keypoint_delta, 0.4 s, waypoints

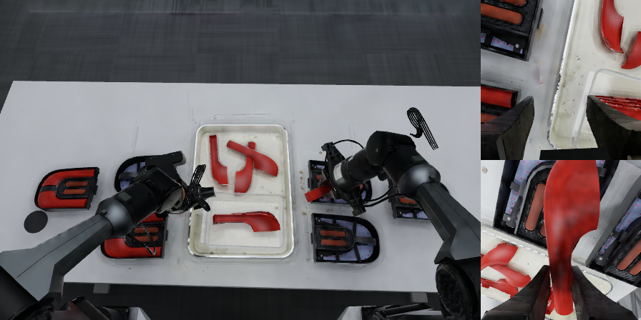R 187 737 281, -28 96 4, 36 15 -92, 21. L -140 750 252, 3 98 20, 98 -7 19, 54. Camera 856, -1 90 43, 100 2 0

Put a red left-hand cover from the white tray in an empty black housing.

R521505474515506458488492494 L528504497517500483507494540
